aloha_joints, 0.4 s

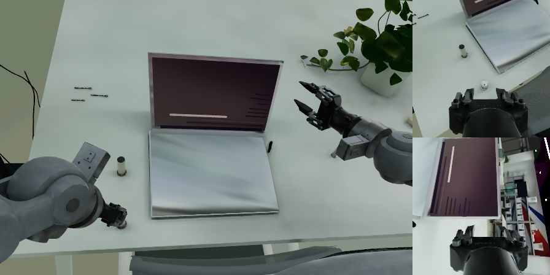R joints -14 23 -54 107 -10 -18 9, 598 -205 228, 88 38 -29, 31 0 95, 50. L joints -27 0 95 -132 -92 41 -23, 335 252 133, 35 -21 -91, -50 -87 0, 51. Camera -3 197 847, 58 -18 -79, -10 -98 15
[-0.469, 0.001, 1.664, -2.305, -1.603, 0.723, -0.409, 0.50, -0.245, 0.410, -0.947, 1.868, -0.174, -0.308, 0.155, 0.49]

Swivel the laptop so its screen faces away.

[-0.469, 0.001, 1.664, -2.305, -1.603, 0.723, -0.409, 0.50, -0.211, 0.438, -0.939, 1.830, -0.473, -0.235, 0.082, 0.50]
